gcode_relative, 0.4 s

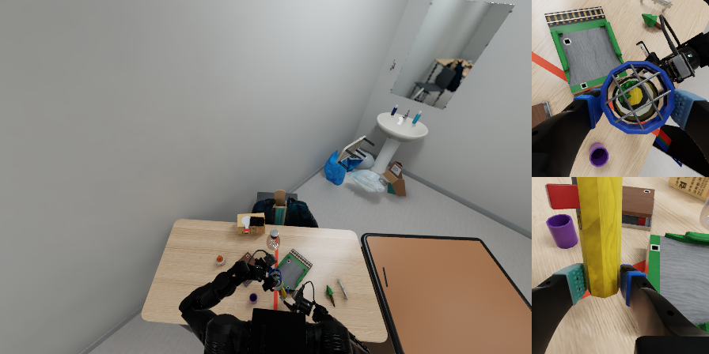R 218 -55 71, 47 82 -34, 87 -49 1, 30. L 248 2 232, 12 -68 -73, -84 -45 29, 61. Camera -75 47 1195, 70 1 -72, 4 -100 2

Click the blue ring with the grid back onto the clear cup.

T1 G91 G1 X0.0 Y0.0 Z0.0 A0.0 B0.0 C0.0 S0.0
T2 G91 G1 X-0.3 Y-1.8 Z-0.5 A-0.2 B0.2 C0.2 S20.4
